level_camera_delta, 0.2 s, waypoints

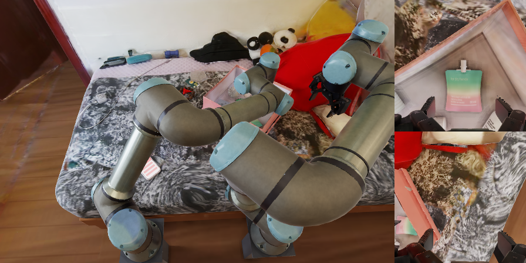R 437 664 553, -1 100 0, 41 0 -91, 88. L 263 882 718, 0 100 0, -94 0 -34, 83. Camera 980, -2 82 57, 100 3 0

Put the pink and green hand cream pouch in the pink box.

R500500500500500500500 L501440500500500500499
